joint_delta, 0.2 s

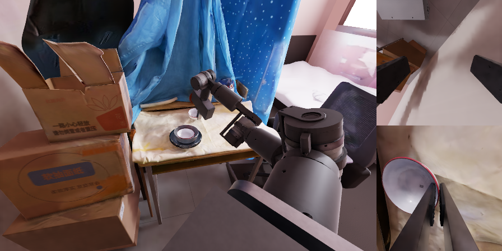R joints 155 -54 61 48 35 -89 -77, 575 -710 33, 26 -17 -95, -89 33 -31, 5. L joints -60 19 153 112 30 137 103, 327 483 331, 26 -4 -96, -3 100 -5, 86. Torso joints 467. Base. Head -51 37. Camera 120 -57 591, 50 -61 -62, -76 -65 2

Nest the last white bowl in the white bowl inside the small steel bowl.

R500500500500500501500495
